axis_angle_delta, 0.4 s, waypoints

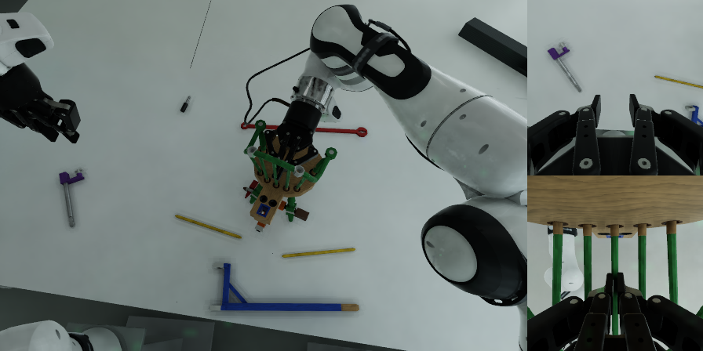R 428 12 195, -89 28 -35, -30 -95 1, 6. L 391 417 312, 0 0 -100, 5 -100 0, 38. Camera 140 8 756, 45 5 -89, 14 -99 1

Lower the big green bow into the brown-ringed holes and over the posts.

right position: 0.0 -0.1 -1.1; rotation: 0.11 0.89 -0.44 0.8; gripper: 0.0
left position: 0.0 0.0 0.0; rotation: -0.77 -0.21 0.60 0.3; gripper: 3.7
